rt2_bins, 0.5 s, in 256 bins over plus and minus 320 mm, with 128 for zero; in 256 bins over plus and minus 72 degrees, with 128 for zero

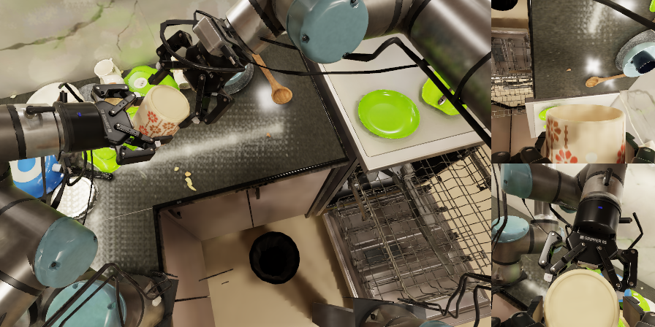R 354 184 379, -41 75 -52, 69 62 37, 87. L 349 208 338, 53 -61 -59, 83 50 24, 80. Camera 77 -10 771, 41 10 -91, 11 -99 -6

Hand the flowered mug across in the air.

0 130 123 132 128 117 135 0 128 128 128 115 145 142 141
